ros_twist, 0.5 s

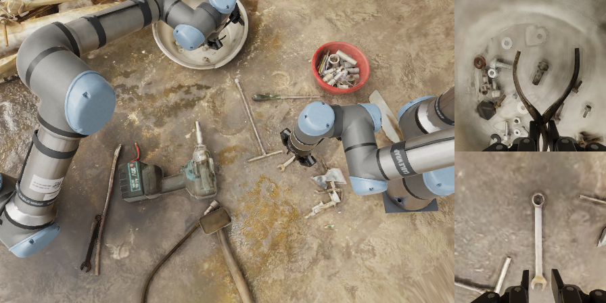R 109 -242 73, 0 0 -100, -82 -58 0, 26. L 542 30 59, 22 22 -95, -74 -60 -31, 15. Camera -199 -13 1150, 29 -2 -96, -4 -100 1

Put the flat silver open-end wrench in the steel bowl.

right_twist: {linear: {x: 0.000, y: -0.001, z: -0.001}, angular: {x: 0.00, y: 0.00, z: 0.00}}
right_gripper: {position: 0.026}
left_twist: {linear: {x: -0.002, y: 0.001, z: 0.005}, angular: {x: 0.00, y: 0.01, z: 0.00}}
left_gripper: {position: 0.029}
